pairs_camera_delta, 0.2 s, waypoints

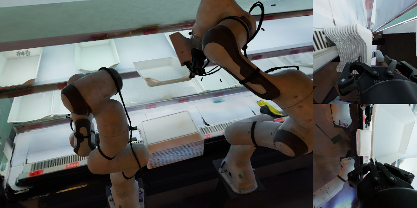R 143 -119 890, -8 55 83, -25 -82 52, 7. L -106 164 1218, 97 -7 23, 11 -74 -67, 88. Camera 1135, 0 -74 -67

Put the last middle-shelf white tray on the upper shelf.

R: position x=-13 y=-34 z=+22 rotation rx=+4.1 ry=-1.6 rz=+0.6 grip=-7 | L: position x=+12 y=+1 z=+12 rotation rx=-1.0 ry=-0.5 rz=-1.8 grip=-1
